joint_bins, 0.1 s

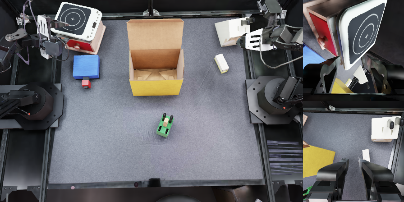R joints -33 -54 46 -10 61 50, 151 -302 241, 45 38 -81, 24 -92 -30, 19. L joints 86 -38 64 -65 39 159, 255 333 161, 53 -61 -59, 63 -18 75, 52. Camera -285 9 1010, 29 0 -96, -2 -100 -1

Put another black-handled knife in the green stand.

116 126 130 126 126 119 87 128 128 128 128 128 128 251
